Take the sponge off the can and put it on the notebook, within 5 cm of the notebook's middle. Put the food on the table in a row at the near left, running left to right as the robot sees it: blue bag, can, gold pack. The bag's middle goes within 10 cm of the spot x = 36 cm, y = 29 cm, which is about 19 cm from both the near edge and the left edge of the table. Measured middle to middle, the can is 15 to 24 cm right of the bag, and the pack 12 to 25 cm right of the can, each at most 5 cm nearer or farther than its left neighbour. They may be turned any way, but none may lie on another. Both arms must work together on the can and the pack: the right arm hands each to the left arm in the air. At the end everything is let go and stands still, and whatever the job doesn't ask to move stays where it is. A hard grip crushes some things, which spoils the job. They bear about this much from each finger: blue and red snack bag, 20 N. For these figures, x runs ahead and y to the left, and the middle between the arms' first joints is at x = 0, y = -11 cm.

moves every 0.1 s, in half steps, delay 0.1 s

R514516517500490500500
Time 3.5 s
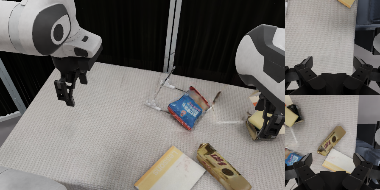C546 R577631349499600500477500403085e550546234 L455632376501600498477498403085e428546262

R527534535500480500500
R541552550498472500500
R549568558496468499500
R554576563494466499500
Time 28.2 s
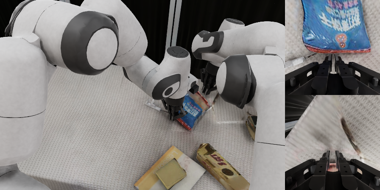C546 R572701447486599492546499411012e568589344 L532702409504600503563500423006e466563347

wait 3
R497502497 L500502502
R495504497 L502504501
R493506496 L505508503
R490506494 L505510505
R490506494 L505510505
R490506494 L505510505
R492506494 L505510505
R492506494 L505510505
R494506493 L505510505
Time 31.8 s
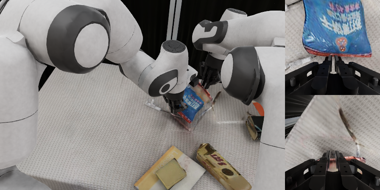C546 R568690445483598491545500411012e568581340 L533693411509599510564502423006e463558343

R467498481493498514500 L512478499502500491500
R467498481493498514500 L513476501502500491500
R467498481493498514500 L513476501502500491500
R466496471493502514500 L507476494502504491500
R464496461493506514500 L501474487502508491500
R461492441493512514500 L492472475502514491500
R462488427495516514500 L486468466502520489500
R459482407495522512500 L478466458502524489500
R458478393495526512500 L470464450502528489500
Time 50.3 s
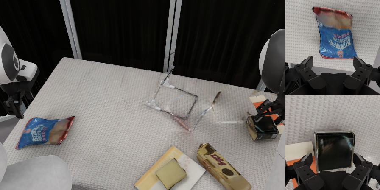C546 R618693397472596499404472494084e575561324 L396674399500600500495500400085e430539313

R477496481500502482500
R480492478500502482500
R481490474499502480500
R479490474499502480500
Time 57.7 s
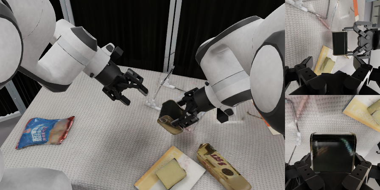C546 R526670388433574512479496402082e557542296 L502655391570569482567428482085e442539309

R482474492510498508490 L575532488499490504500
R490474494510500508490 L561544490499490502500
R490474494508500508490 L546550493497490503500
R490474494508500508490 L534554496495490503500
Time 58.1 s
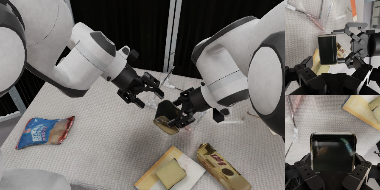C546 R524670388433573512480497402082e556542296 L513657389570570484568429482085e444539310

R494476493508500506490 L527550500497492503500
R498478490505502503490 L525544502499492502500
R500482492 L520532506498492500500
R501486494 L520528506500494500500
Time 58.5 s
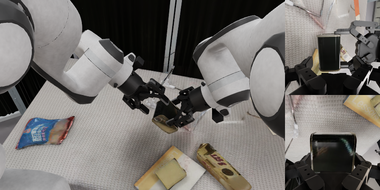C546 R523668388431571514480500402082e557542295 L516662387569571483569429484085e445540313

R501494496 L518524508
L521526509
R502506501 L521526509
R503506503 L523528509
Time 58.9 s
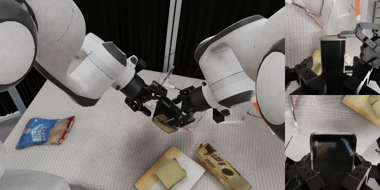C546 R523666387431570515480500402082e557541292 L518664387569571483569429484085e445540315

R501506506 L518526508
R501506506 L514522509
R501506506 L511518510
R501506506 L509514512
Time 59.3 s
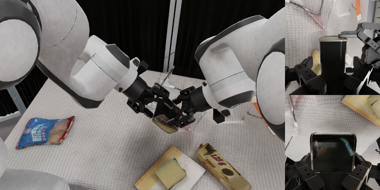C546 R524666387431571515479500402082e557541292 L519665387569571483569429484085e446541316

R499506506 L509512512
R499506506 L506512509500496500460
R499506504 L503510505500498500460
R499504504 L501506504500498500460
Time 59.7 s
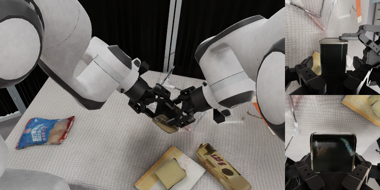C546 R524667387431571515479500402082e557541292 L520667387569571485569429485069e446541317

R499504504 L497500505500498500460
R497500505 L495500503500498500460
R497498505 L495498503500500500460
R497498505 L496498501500500500460
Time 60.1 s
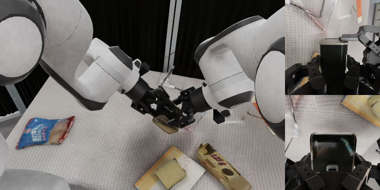C546 R524667387431571515479500402082e557541293 L521667388569571485569429485053e446541318

L496498501
hold
hold
hold
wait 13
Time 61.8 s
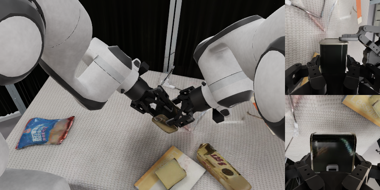C546 R523667387431571515479499402082e557541293 L520667388569571485569429486053e446541318

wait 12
R502500500502498500514
hold
hold
hold
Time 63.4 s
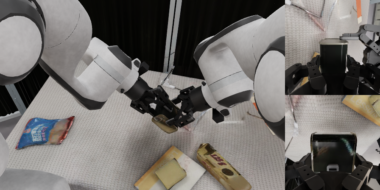C546 R523667387431570515479499402085e557541293 L520667388569571485569429485053e446541319

R521484495
R541464490
R563456479499506496500
R577452469496514493500
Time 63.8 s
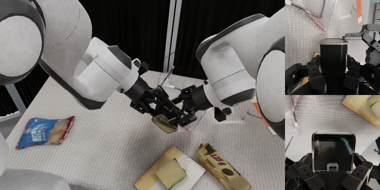C546 R527664387431571513480499402085e558541290 L520667388569571485569429485053e446541318

R578470449496522491500 L481502498502498508490
R568494422491524490500 L462502503505498513490
R557520400489524486500 L436504507507496523490
R553534393488524484500 L416504510509494531490
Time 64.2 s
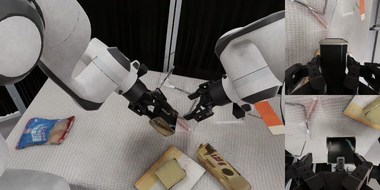C546 R540660384436574520468499405085e560539282 L516669386565574483572433484053e445541317

R551538393488526484500 L406504510512494534490
R554536397488526484500 L404502510512494534490
R554536399488526484500 L402502511512494534490
R557534400490526484500 L402504511512492534490
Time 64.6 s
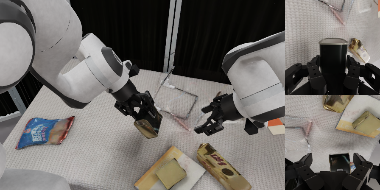C546 R549664374445580524456496410085e561538273 L501671386551585485583447481053e444540312

R557534400490526484500 L402506513514492534490
R557534400490526484500 L402506513514494534490
R555532401490526484500 L404506512514494534490
R555532403490526484500 L405506514514494534490
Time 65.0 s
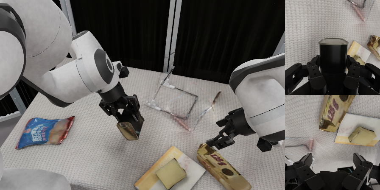C546 R560668364454584527444496417085e561538264 L486674385534593488591464480053e443539306

R553532403490526484500 L405504514516494533490
R553534403490526482500 L405504516516496533490
R554536405490526482500 L405504516516496533490
R554536405490526482500 L407504516516496533490
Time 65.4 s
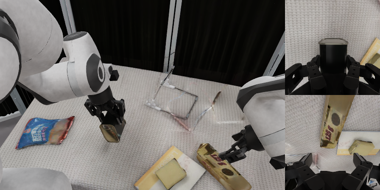C546 R570672352465589529432496427085e555539258 L469677385515599492596484479053e443538303

R550544408490526482500 L411510517518496531490
R555552409490528482500e257540574 L415516516517498529490
R550572414490526482500e275544607 L434534516515498519490
R550594416490526482500e346530623 L448550516512498509490
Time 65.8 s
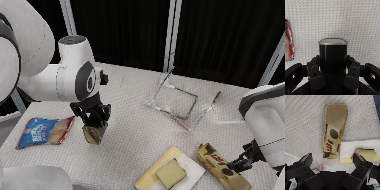C546 R575674348472591530425498434085e542540261 L455680384500600496598499479053e443538303

R543590422490522484500e390526608 L474554519509498502490
R532580429489516488500e430520586 L492556520508498498490
R519556440490508494500 L508548525505498497490
R509532459495502497500 L517542527505500497490
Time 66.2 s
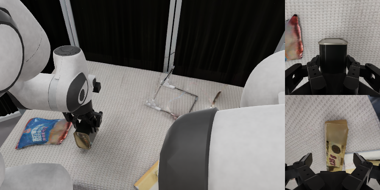C546 R579683342479594528420500440085e531542270 L451686383499600497598501479053e442539307

R502518473 L517536529507500496490
R496516476 L518532531507498496490
R496516476 L518522531507498496490
R496516476 L517516529507498496490
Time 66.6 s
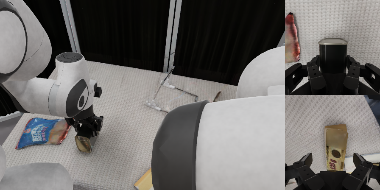C546 R580683341479593529420500440085e530543272 L451690383498600497598501478053e441539312

R498516476 L516514531507498494532
R501512479 L516516531507498494532
R505506486 L516516531507498494532
R505502495 L517516529505498495525
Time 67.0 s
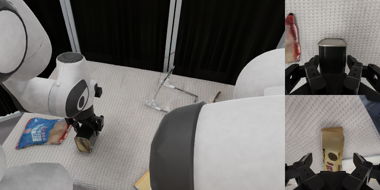C546 R579685338479594527420499440085e529543272 L451690385498600499598502479078e440539313

R504498501 L515494521503498495513
R503498503 L513468513
R503498503 L510442508
R501498504 L504426499
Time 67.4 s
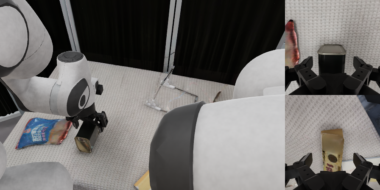C546 R579685338479594527420500440085e529543272 L453689388500600500598500481085e441540313

R500498502e488504501 L500420492
R501498504e486506501 L501432487
R501496504 L503440485
R499494504 L504448483
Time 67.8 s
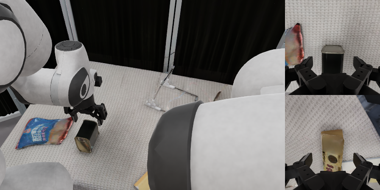C546 R580686338480594527420500440085e529543273 L453681389499600500598501481085e442538306

R497494507 L506454482
R497494507 L506458482
R499496504 L507460484
L507462484499504496500
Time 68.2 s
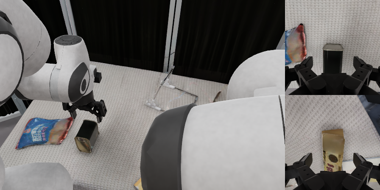C546 R580685338480594528420500440085e527544273 L452677389498600500598502481085e443538301

L507462484499504496500
L507460484499504496500
L507466484499504494500
L507472486499504494500
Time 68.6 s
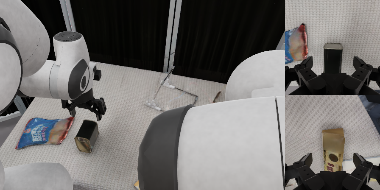C546 R580685338479594528420500440085e527544273 L452674389498600501598502482085e444538298

L507478486499506494500
L507480484499506494500
L508482484499506494500
L508482484499504494500
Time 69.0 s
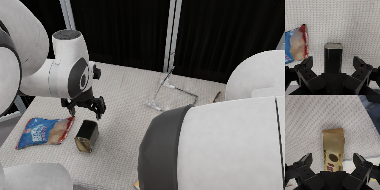C546 R580685338479594528420500440085e527544273 L452674388499600500598501481085e444538297

L505484486
L502488489
L498494492
L498500492
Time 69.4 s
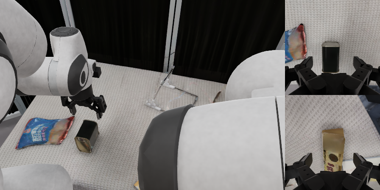C546 R580685338479594528420500440085e527544273 L453671387501600500598499479085e444538294

L497506495
L499506496
L500504500
L501502504
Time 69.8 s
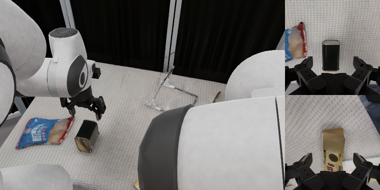C546 R580685338479594528420500440085e527544273 L453671386500600500598499479085e444538293

L501502504
L501502504
L501502504
L501502504
L501502504
L501502504
L501502504
L501502504
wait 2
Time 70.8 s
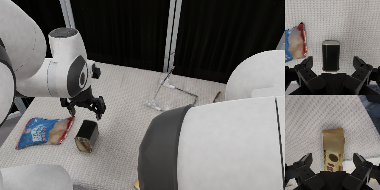C546 R580685338480594528420500440085e529543274 L453671387501600500598500479085e444538293

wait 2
R493526506
R488548511
R484572518
R477586526
R477582526500500508500
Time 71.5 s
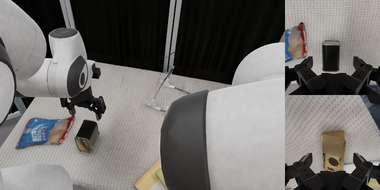C546 R579693339484595527420504440085e543542281 L453672386501600500598499479085e444538293

R477572526500500510500
R484550520500502510500
R491532512500502508500
R497518505499500504460
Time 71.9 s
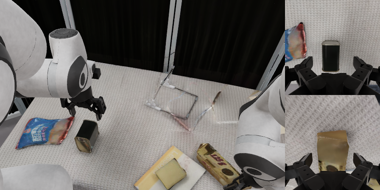C546 R576700342479594528420500440085e564541290 L453672386501600500598499479085e444538293

R504508501500500498460
R507502496499498496460
R507500494499498496460
R505498495499498496460
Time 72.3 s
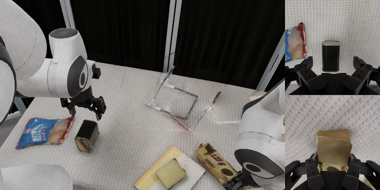C546 R576700343478594528420499441053e571542291 L453672387501600500598499479085e444538293

R505498495499498496460
R505496495499498496460
R505494495
R503472495
R503448495
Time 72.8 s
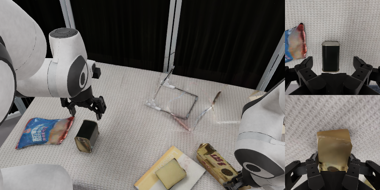C546 R575700343478593528420499440053e566541290 L453672387501600500598499479085e444538293

R499424496499490496490 L518496500500516500500
R499408488496482491490 L537492501501534498500
R491406488495476487490 L556490501503548495500
R480408494494474485490 L567488498503554495500
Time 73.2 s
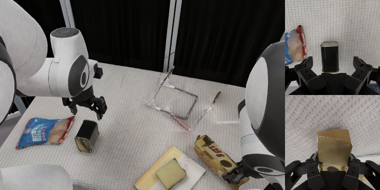C546 R573690348472592528425498434053e546541283 L456671387501600501595499468085e444538293

R465426508495474487490 L571488498503556493500
R455444519494474491490 L569488498503558493500
R447466527492474494490 L567488498503558493500
R441480539493474497490 L566488499503558493500
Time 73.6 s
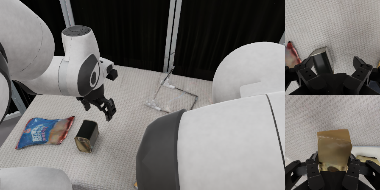C546 R567680352473593525436502423053e526544273 L466669387504600502582498443085e444538293

R435488548494474499490 L566488499502558491500
R430494552494472499490 L566488499502558491500
R427500554492472502490 L564488499502558491500
R427502556493472504490 L564488499500558492500
